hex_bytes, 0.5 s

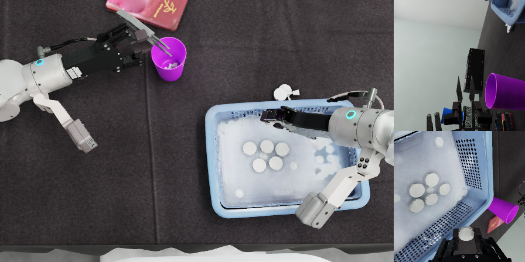R 146 747 212, -54 78 31, -78 -60 17, 25. L -77 725 344, 94 -7 35, 12 98 -13, 26. Camera 846, 2 97 25, 100 -2 0

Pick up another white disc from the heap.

8565AB7E4A6490D6AFBD0800800800800800800A8C
